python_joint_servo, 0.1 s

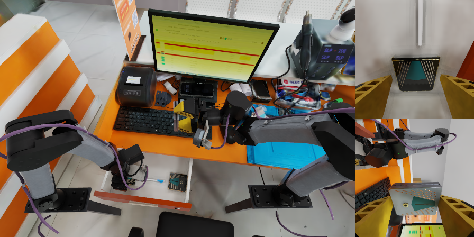R joints 44 94 37 56 -47 -90, 213 -30 219, -1 100 -1, 1 1 100, 78. L joints -61 115 35 -10 0 36, 111 195 -102, 0 0 -100, -99 13 0, 86. Camera -84 -22 707, 52 -1 -86, -2 -100 1
right.servo_j([0.765, 1.634, 0.649, 0.969, -0.817, -1.566])
right.gripper.move(0.078)
left.servo_j([-1.071, 2.009, 0.614, -0.178, 0.001, 0.632])
left.gripper.move(0.086)

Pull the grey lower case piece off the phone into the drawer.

right.gripper.move(0.064)
left.servo_j([-1.071, 2.000, 0.607, -0.175, 0.003, 0.632])
